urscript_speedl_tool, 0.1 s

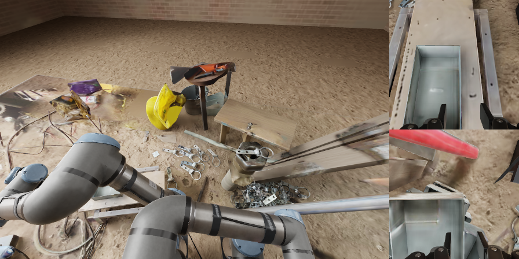R 359 833 -27, 0 100 0, -32 0 95, 34. L -588 857 350, 59 81 8, 14 0 -99, 44. Camera 1090, -2 73 68, 100 3 0

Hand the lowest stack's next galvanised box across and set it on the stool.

speedl(in_tool([-0.002, 0.000, 0.043, 0.00, 0.00, 0.00]), a=5) # right
rq_move(156) # right
speedl(in_tool([0.000, 0.000, 0.000, 0.00, 0.00, 0.00]), a=5) # left
rq_move(127) # left
